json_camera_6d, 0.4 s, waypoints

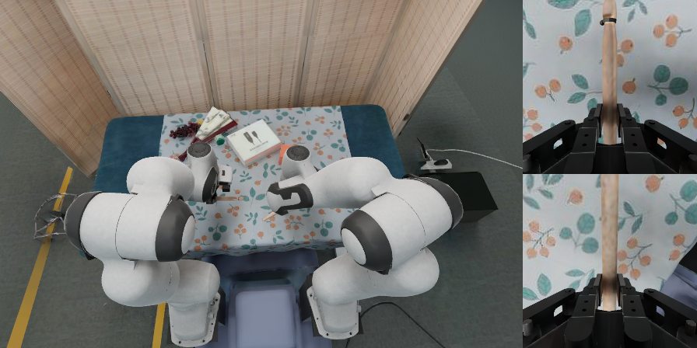R 106 114 1168, -1 54 84, 54 71 -45, 16. L -189 90 1181, -1 50 86, 0 86 -50, 16. Camera 1175, 0 -50 -86
{"right": {"position": [0.106, 0.114, 1.168], "rotation": [0.839, -0.452, 0.303, 0.544, 0.708, -0.451], "gripper": 0.016}, "left": {"position": [-0.189, 0.090, 1.181], "rotation": [1.000, 0.005, 0.006, -0.001, 0.864, -0.503], "gripper": 0.016}}

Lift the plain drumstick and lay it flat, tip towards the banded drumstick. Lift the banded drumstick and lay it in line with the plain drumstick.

{"right": {"position": [0.091, 0.105, 1.203], "rotation": [0.924, -0.308, 0.226, 0.382, 0.780, -0.496], "gripper": 0.000}, "left": {"position": [-0.177, 0.120, 1.195], "rotation": [0.999, -0.041, 0.024, 0.047, 0.864, -0.501], "gripper": 0.000}}
